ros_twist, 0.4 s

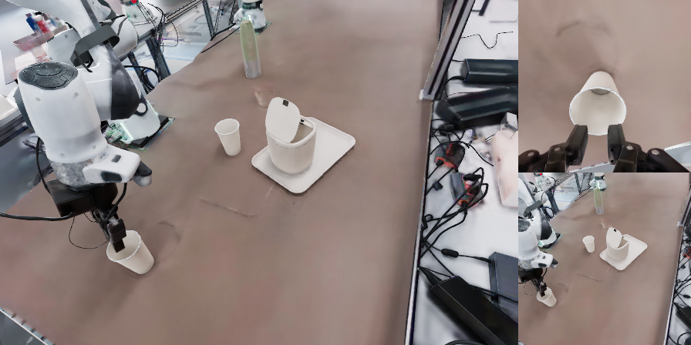R 372 -438 149, -9 -26 -96, 95 -31 -1, 22. Camera 841 -536 651, -36 56 -75, 90 41 -12

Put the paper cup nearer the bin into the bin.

twist: {linear: {x: 0.002, y: 0.007, z: -0.079}, angular: {x: 0.00, y: 0.00, z: 0.00}}
gripper: {position: 0.022}
